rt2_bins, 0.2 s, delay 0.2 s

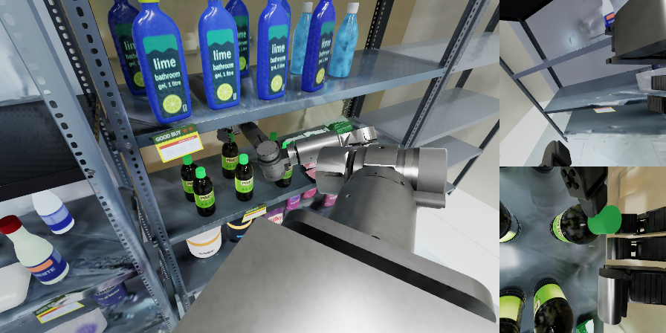R 500 -679 194, 26 -2 -97, -41 91 -12, 16, tips -59 -76 128, -64 -104 128, -34 -104 111, -6 -90 63. L 444 391 -50, 83 33 -45, 32 -94 -11, 129, tips -62 47 147, -95 192 126, -74 219 119, -11 105 32. Base. Head -59 38. Camera 26 -49 655, 41 -68 -61, -86 -52 0

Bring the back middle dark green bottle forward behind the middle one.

0 120 137 122 129 129 144 226 128 127 127 128 128 128 128 128 128 128 128 128 128 128 128 128 128 128 0 128 128 128 128 128 128 128 128 128 128 128 128 128 128 128 128 128
